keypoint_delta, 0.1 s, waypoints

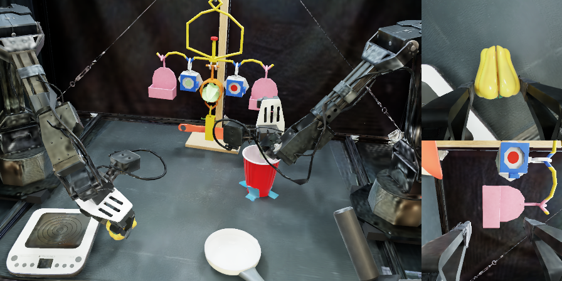R 149 414 925, -11 5 99, -5 -100 4, 62. L -178 565 647, 25 90 34, 81 0 -59, 49. Camera 618, 2 47 88, 100 -4 0

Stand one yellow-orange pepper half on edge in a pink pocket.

R475484463478516492462508496 L501462512483495519553497473
